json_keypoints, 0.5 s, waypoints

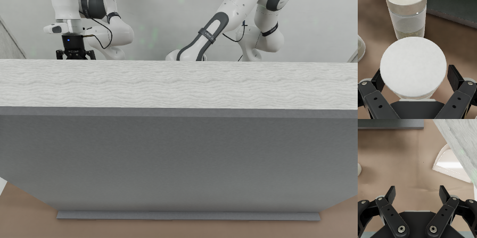R 374 -447 273, 47 0 -88, 0 -100 0, 87. L 485 62 85, 71 36 -61, 45 -90 -1, 88. Camera 1055 -30 879, -60 0 -80, -1 100 1
{"right": {"points": [317.5, -446.9, 379.0, 374.1, -393.5, 273.3, 374.4, -500.1, 273.3]}, "left": {"points": [399.6, 19.4, 157.7, 508.5, 14.1, 84.2, 460.6, 110.4, 85.0]}}

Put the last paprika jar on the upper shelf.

{"right": {"points": [317.5, -446.7, 379.0, 374.2, -392.7, 273.3, 374.4, -500.3, 273.3]}, "left": {"points": [398.5, 20.0, 159.3, 499.0, 31.9, 86.6, 469.2, 92.6, 86.8]}}
